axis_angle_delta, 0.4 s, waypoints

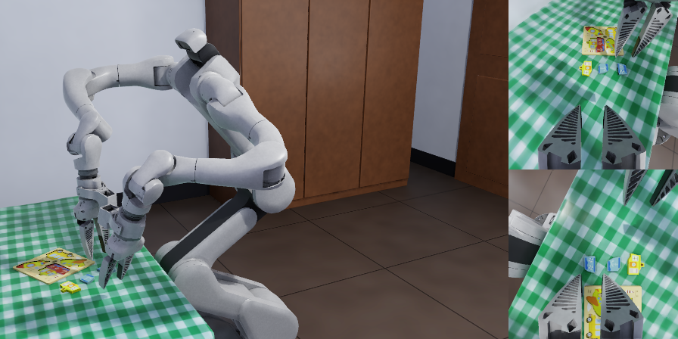R 371 73 61, -1 4 -100, 87 49 1, 48. L 375 280 67, 20 -37 -91, -87 -49 0, 53. Base. Camera 659 1748 839, -42 -86 -30, -90 44 0

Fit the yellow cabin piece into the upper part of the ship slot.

right position: 6.2 -7.0 -0.1; rotation: 0.85 0.36 -0.37 8.5; gripper: 6.6
left position: -0.1 -0.7 -0.5; rotation: 0.50 0.87 -0.03 1.2; gripper: 5.4
